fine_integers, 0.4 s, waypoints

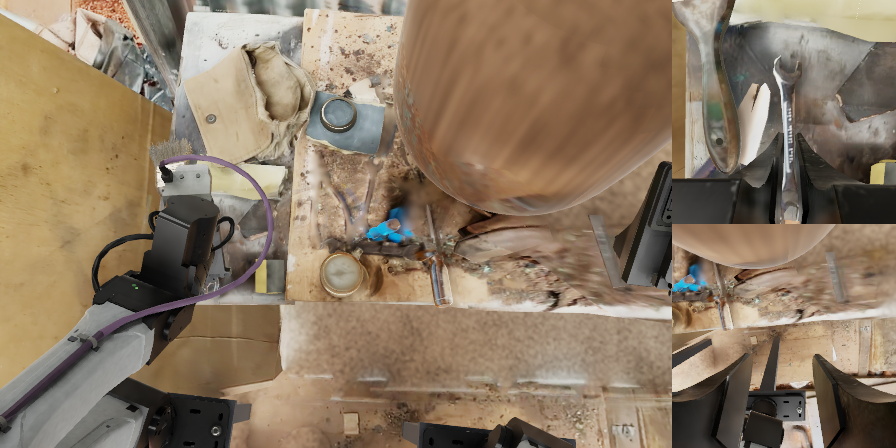R 222 -281 317, 63 -1 -78, -1 -100 0, 49. L 250 200 26, 66 10 -74, 17 -99 2, 9. Camera 55 1 778, 32 2 -95, 11 -99 1
22213,-28054,31718,29582,-179,10490,4920,24971,19998,2608,-28818,-2485,-11061,904

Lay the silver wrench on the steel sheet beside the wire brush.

22304,-28073,31615,29558,-152,10546,4964,25076,19969,2990,-28832,-2449,-10914,1924
